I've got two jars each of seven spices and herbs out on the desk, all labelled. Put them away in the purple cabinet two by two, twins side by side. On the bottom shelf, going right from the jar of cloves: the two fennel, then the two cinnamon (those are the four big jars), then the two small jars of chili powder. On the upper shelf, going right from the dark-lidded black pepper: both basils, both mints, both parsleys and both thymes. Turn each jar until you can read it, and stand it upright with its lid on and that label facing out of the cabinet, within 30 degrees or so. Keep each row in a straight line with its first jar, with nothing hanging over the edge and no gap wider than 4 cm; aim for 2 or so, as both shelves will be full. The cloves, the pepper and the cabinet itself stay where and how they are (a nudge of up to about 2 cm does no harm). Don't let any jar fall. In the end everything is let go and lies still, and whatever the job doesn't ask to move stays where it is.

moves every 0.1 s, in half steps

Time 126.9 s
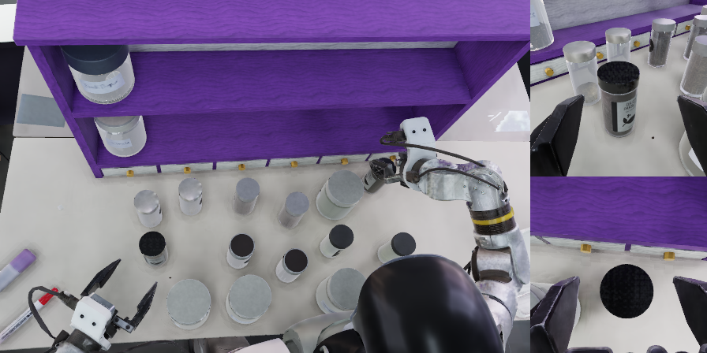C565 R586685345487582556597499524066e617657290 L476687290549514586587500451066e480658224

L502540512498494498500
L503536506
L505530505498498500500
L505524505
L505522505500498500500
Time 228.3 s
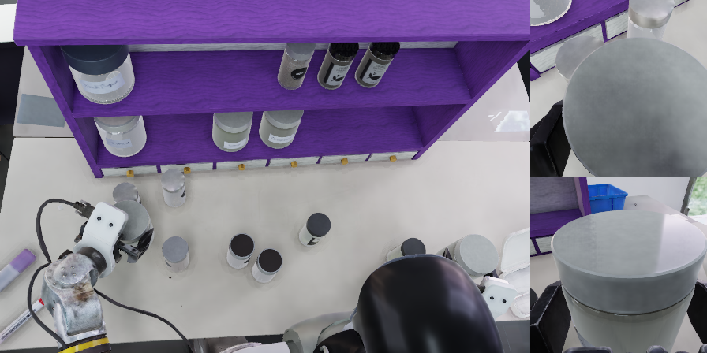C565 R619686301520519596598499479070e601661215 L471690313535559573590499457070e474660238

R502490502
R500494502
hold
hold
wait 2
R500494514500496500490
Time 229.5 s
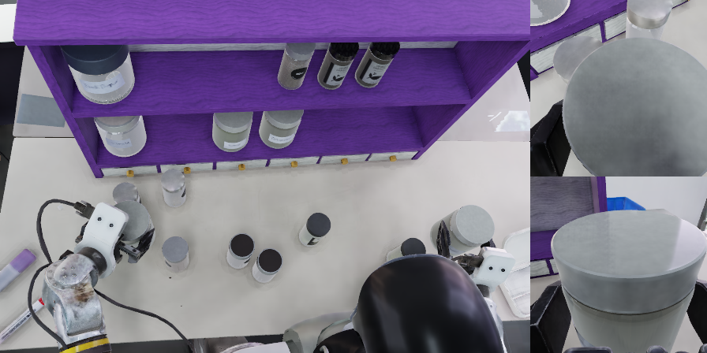C565 R615680315512516598599499488070e610666224 L472690313536558573590499457070e474660238

R462492566496490501490
R473500539494494501490
R467502534494496499490
R457498541496494500490
R439490555498490500490
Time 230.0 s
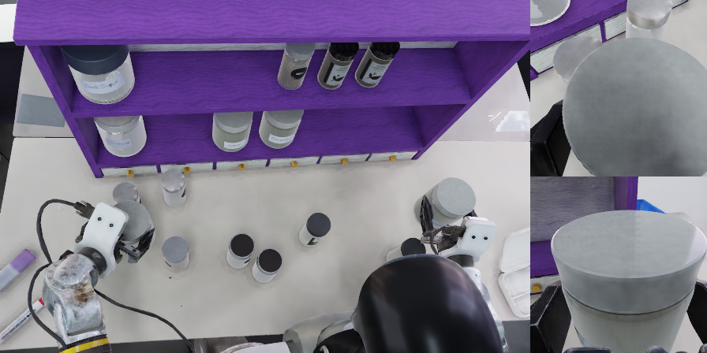C565 R606678326505516599600499495070e616671235 L472690313536558573590499457070e474660238

R457496535496494500490
R456502531494492499490
R449498538496490498490
R433490548498486498490e510514580
R456500533496490498490e509506558
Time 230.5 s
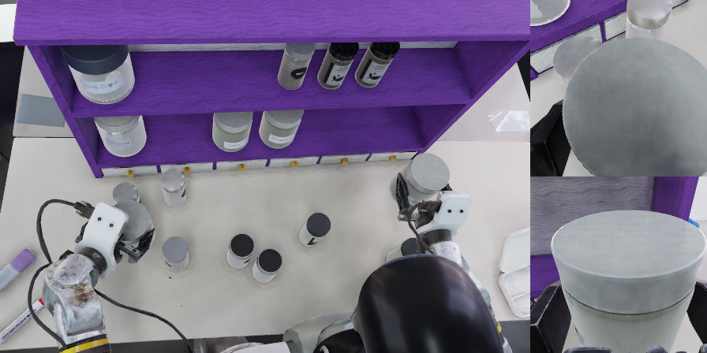C565 R594675335496516599600500504070e618675249 L472690313536558573590499457070e474660238

R454508530494486499490
R449502536496484500490
R434492546498478498490
R454502530497484496490
R455506535497478496490
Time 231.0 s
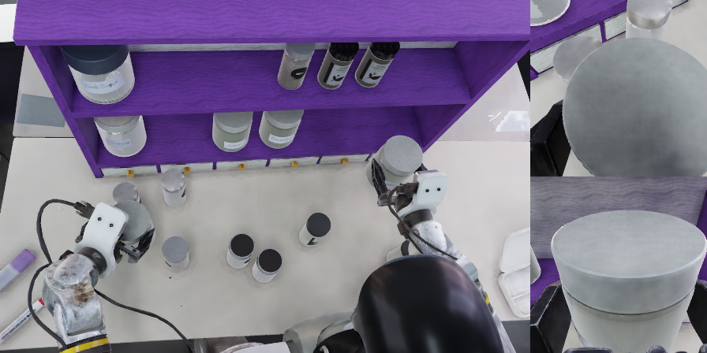C565 R583674342483518597599500517070e617676262 L472690313536558573590499457070e474660238

R448500544498468498490
R459494537500472498490
R459502539498476498490
R452502546500474498490
R452498548502474500490
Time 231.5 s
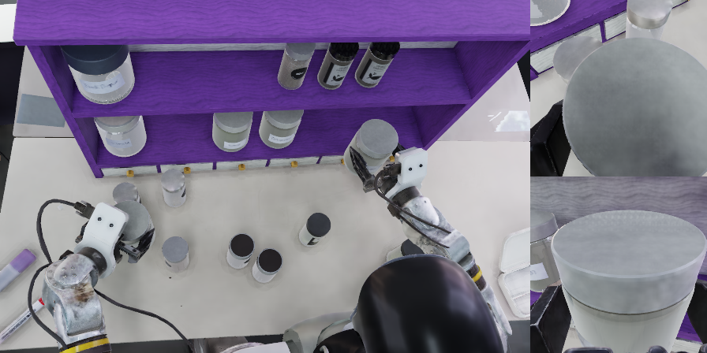C565 R572674350462519591592500539070e615675272 L472690313536558573590499457070e474660238

R456512549500486498490
R451518552
R446514558
R467510540
R477506539504500499490
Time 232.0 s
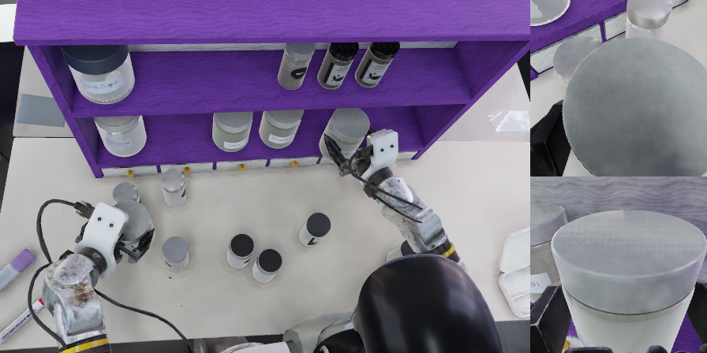C565 R562680358458521588590500543070e608676281 L472690313536558573590499457070e474660238

R481500540
R478496546506498499490
R481492540
R486492531
R485490524
